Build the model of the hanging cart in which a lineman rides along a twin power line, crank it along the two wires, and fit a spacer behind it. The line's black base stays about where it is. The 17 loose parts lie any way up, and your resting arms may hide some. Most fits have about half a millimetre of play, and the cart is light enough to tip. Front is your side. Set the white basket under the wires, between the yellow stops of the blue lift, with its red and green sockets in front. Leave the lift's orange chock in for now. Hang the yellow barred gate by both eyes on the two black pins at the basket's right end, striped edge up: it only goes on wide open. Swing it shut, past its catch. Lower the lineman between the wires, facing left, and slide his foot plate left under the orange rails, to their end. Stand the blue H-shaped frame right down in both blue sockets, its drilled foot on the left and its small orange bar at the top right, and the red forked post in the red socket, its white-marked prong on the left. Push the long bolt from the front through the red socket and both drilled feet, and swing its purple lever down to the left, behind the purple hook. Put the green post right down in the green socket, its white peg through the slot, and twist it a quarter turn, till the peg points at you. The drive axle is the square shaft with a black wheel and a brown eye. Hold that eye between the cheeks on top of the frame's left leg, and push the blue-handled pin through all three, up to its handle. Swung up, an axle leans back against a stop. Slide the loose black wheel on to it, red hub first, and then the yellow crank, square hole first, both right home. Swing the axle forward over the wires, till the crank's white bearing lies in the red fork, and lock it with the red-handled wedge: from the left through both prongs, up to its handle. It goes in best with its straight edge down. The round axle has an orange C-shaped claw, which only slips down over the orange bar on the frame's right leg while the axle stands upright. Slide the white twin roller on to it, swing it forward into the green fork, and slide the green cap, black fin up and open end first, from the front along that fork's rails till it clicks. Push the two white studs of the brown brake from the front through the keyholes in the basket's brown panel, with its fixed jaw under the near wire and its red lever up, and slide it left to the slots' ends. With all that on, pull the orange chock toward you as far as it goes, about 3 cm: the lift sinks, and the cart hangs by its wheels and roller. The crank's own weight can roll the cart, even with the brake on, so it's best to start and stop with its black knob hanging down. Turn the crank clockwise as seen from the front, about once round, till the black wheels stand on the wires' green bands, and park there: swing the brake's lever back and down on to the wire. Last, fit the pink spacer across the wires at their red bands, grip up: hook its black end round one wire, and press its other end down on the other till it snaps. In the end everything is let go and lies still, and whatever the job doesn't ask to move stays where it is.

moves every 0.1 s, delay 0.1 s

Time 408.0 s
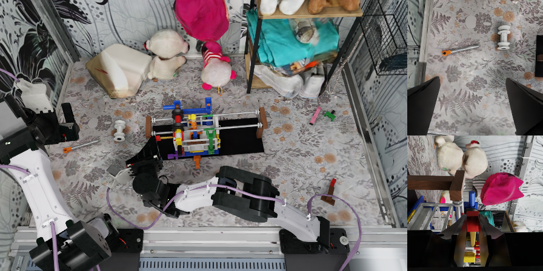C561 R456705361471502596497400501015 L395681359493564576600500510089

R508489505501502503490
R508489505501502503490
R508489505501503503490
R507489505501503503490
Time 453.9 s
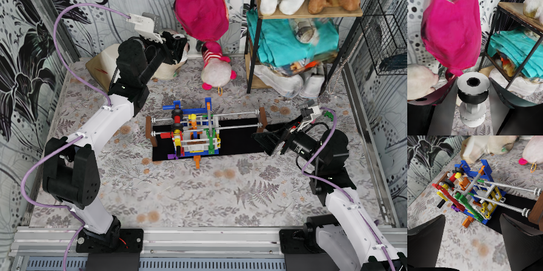C561 R535688359428508569562552558071 L478654419547491588586483452040

R457522527454504500472 L483489506501496499490
R459515521462502497483 L490490503
R465511516470502495472 L493493502
R469509512476501495483 L494493502
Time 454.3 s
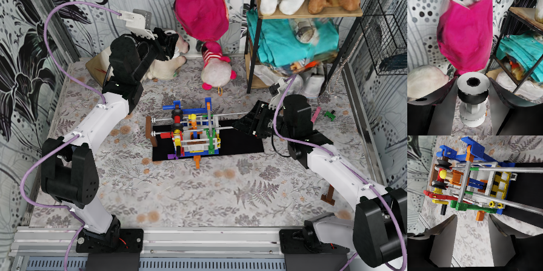C561 R521697368431540560564572526039 L474653421544491589588483455040

R475506510481501495488 L494493502
R478503509485501495500 L494492502
R481501509488501496500 L494493502
R481498508491501496500 L496496501
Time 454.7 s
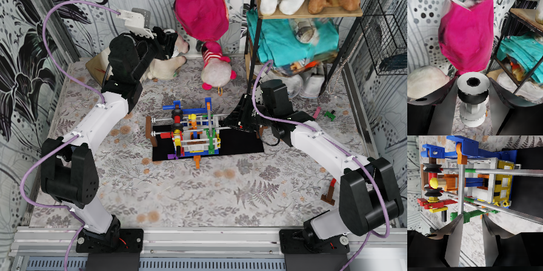C561 R514701372434556550569571511025 L473652421544490590588483455040

R483498507493501497500
R483498507494501497500
R484498506495500498500
R484498505496500498500
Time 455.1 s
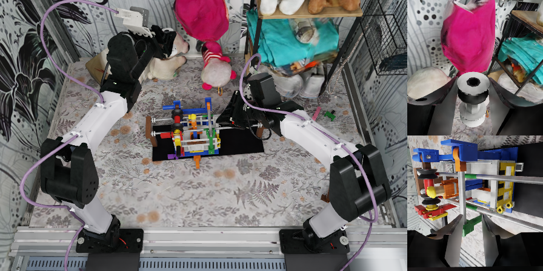C561 R509703375438564546573568504025 L472651422543490590588483456040

R487496503
R488494502
R491491502
R492490503
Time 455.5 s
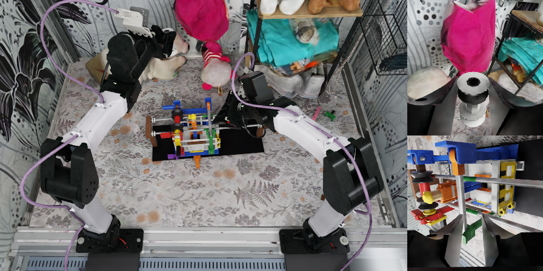C561 R507705375440568543575566502025 L472651422543490590588483456040

R493489503
R492489503
R492489503501499503500
R492489503501499503500
R493490502
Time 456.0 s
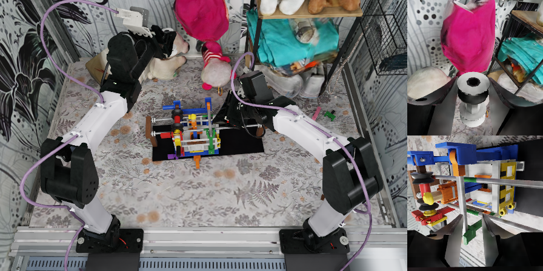C561 R507704376440567544575566501025 L472651422543490590588482456040

R495494500
R497497498
R498499499
hold
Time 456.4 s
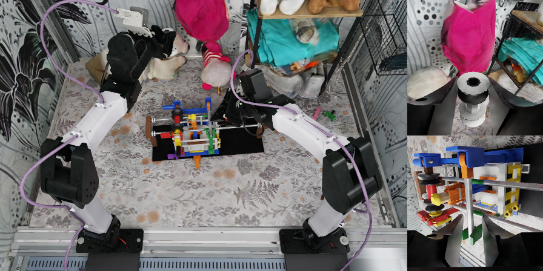C561 R506703376439566544574567502025 L472651422543490590588482456040

hold
hold
hold
hold
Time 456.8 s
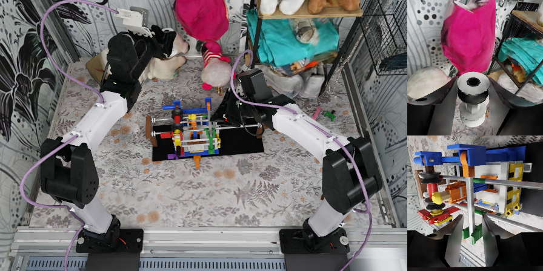C561 R505702376439566543574567502025 L472651422543490590588482456040

R497501503
R494502505502500500500
R489506507
R485510509503499501500
R485511511503500501500
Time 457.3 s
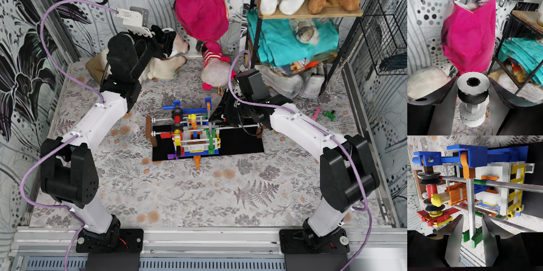C561 R503704376438566542574567503025 L472651422543490590588482456040

R487510513503501501500
R490506511503501501500
R493501510504502500500
R496499508503502500500
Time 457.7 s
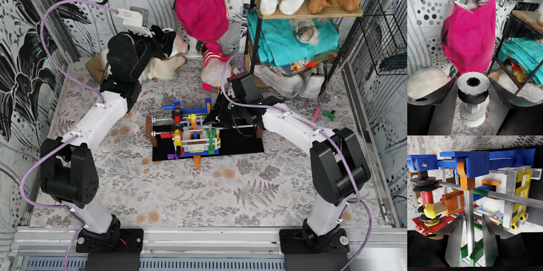C561 R499709378437566541574568503025 L472651422543490590588482456040

R498497507503502500500
R500497507503502500500
R501498506503502500500
R501499506503502500495
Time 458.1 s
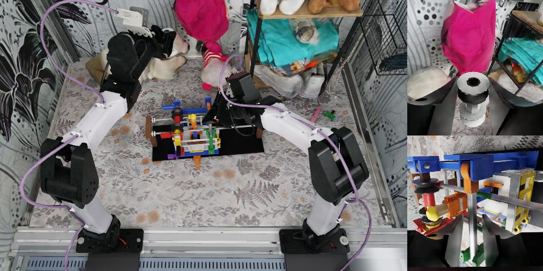C561 R498708378437566541573568504025 L472651422543490590588482456040

R501499505502502500495
R501500503501501500495
R501501501500501499495
R501501500500500499495
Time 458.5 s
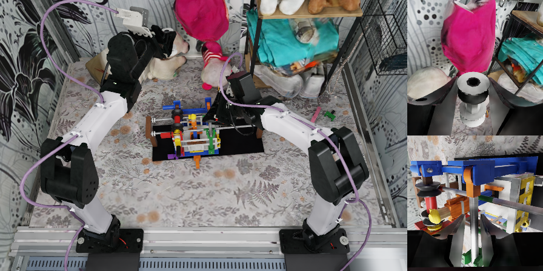C561 R498708380437565543573568504019 L472651422543490590588482456040

R501501499500500500495
R500501499500500500495
R500501499500500500495
R500501499500500500495
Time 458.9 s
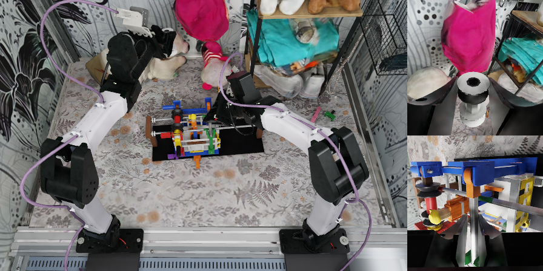C561 R498708380438565544573568504012 L472651422543490590588482456040

R500501498499499500495
hold
hold
hold
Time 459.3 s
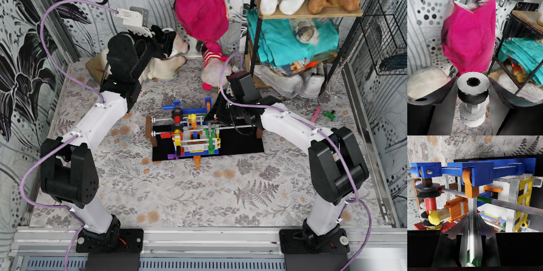C561 R499708380438565544573568504009 L472651422543490590588482456040

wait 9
R503500503500507498500
R507500508500514497500
R509497510500521496500
R511494510501527496500
R513492509501530493500
R515490508502532493500
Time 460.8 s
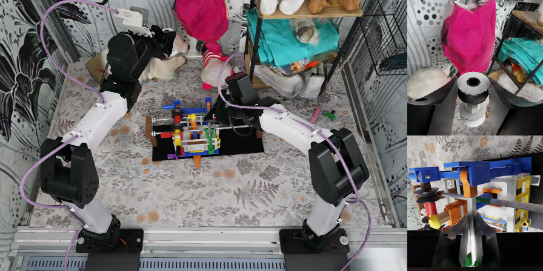C561 R499708380444567549575566496010 L472651422543490590588482456040

R517489508501533492509
R519487508501533491500
R520485508501533489509
R521483509502532488500
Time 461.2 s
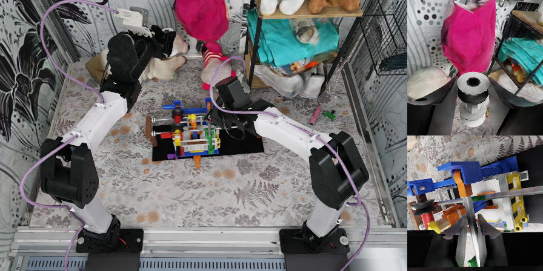C561 R500708380461571559579558481014 L472651422543490590588482456040

R522482512504531486509
R523485512504530485500
R524486512505528482500
R525485513506527481500
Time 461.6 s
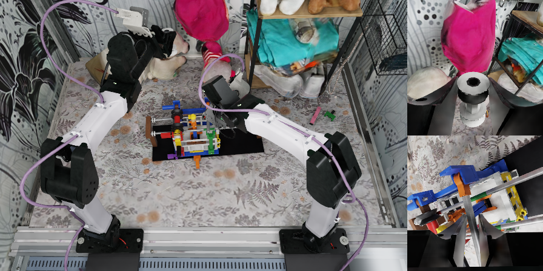C561 R500704381481575564580549466016 L472651422543490590588482456040

R524482516508524479509
R523480518510522479500
R519477521513516479509
R515475524515511479500
